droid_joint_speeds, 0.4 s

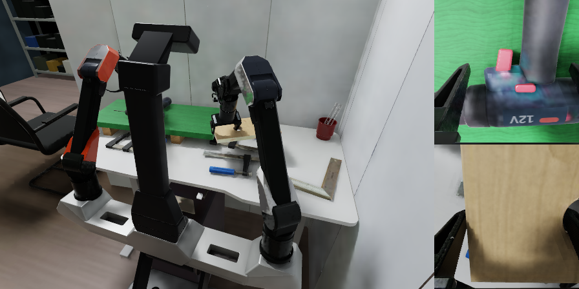R joints 35 117 -88 29 -4 3, 369 -54 128, 37 21 -91, 54 -84 2, 85. L joints 6 122 -93 27 -2 0, 483 376 125, 49 4 -87, 10 -99 1, 92. Camera -427 -311 610, 79 28 -55, 34 -94 -1

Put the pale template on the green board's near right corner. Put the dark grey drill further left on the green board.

[0.18, 0.30, -0.58, 0.30, 0.21, -0.47, 0.54, 0.00, -0.25, -0.02, 0.26, 0.01, 0.00, 0.00]
